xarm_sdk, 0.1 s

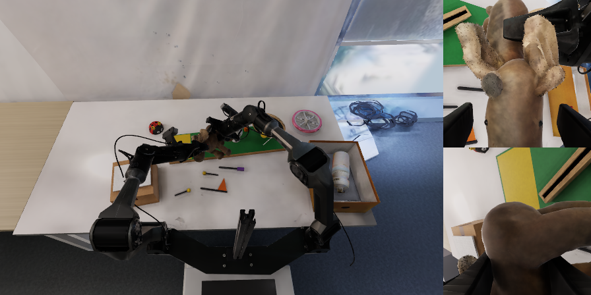R 363 93 204, 10 69 -71, -7 -71 -70, 44. L 274 140 234, 45 -70 -55, -14 -66 74, 74. Camera -196 46 966, 55 1 -84, 0 -100 -1
right.set_servo_cartesian([363.2, 92.5, 203.8, -135.6, -1.5, -6.8])
right.set_gripper_position(383)
left.set_servo_cartesian([274.0, 140.2, 234.0, 126.8, -23.4, 16.3])
left.set_gripper_position(636)

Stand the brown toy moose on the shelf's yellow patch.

right.set_servo_cartesian([363.1, 92.7, 203.7, -135.5, -1.5, -6.8])
right.set_gripper_position(0)
left.set_servo_cartesian([278.1, 138.2, 230.0, 127.1, -23.5, 16.7])
left.set_gripper_position(611)
